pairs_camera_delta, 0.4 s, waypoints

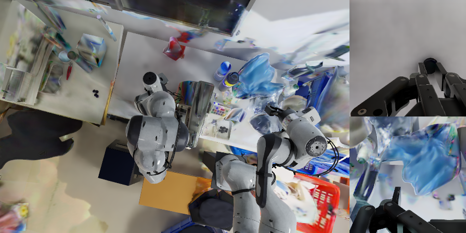R 482 -45 975, 8 -42 91, -98 -18 0, 88. L -120 -159 1357, 0 8 100, -98 -18 1, 18. Camera 1326, 0 -8 -100

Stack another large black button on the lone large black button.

L: position x=-2 y=-1 z=+4 rotation rx=+0.1 ry=+0.0 rz=-0.1 grip=-18
